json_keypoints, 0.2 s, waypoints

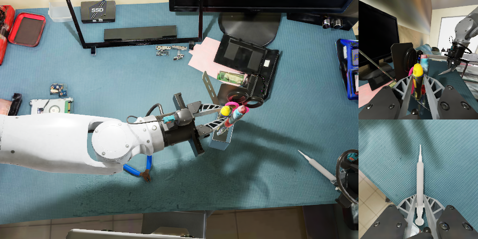R 202 -400 17, 11 13 -99, 78 -63 0, 13. L 315 -105 132, 40 -89 -20, -91 -42 4, 22. Camera 103 -21 807, 28 2 -96, 7 -100 0
{"right": {"points": [189.5, -415.6, 135.4, 189.5, -389.3, 17.2, 215.1, -410.0, 17.1]}, "left": {"points": [266.6, 1.9, 155.5, 296.3, -113.9, 132.7, 334.0, -96.5, 131.1]}}

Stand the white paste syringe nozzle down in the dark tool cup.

{"right": {"points": [189.4, -415.6, 135.4, 194.7, -393.5, 17.2, 210.2, -406.1, 17.2]}, "left": {"points": [264.5, 2.2, 151.3, 288.3, -116.3, 128.0, 337.7, -93.5, 126.0]}}
